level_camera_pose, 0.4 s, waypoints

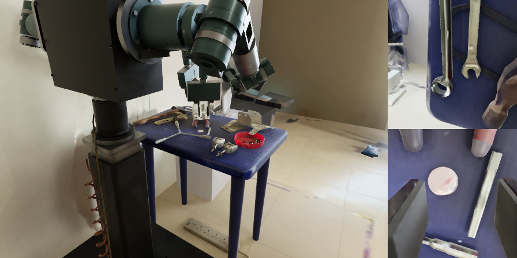R 45 398 1136, 1 100 5, 100 -2 8, 34. L -14 362 1403, 13 96 24, -48 28 -83, 79. Camera 488, 0 39 92, 100 0 0
R511599534501600505600498508034 L497590601513596524452528417079

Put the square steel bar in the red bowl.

R519602532501600500599499483034 L497590601513596524452528417080
